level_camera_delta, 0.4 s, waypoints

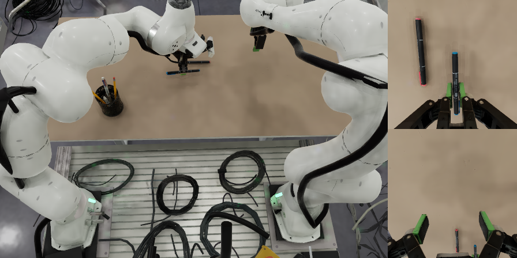R 244 925 791, 0 100 0, 3 0 -100, 80. L -30 1004 710, 0 100 -1, 12 -1 -99, 10. Camera 1049, 1 91 42, 100 -1 0

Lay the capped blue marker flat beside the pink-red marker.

R516496499499499500500 L525501501500500501490
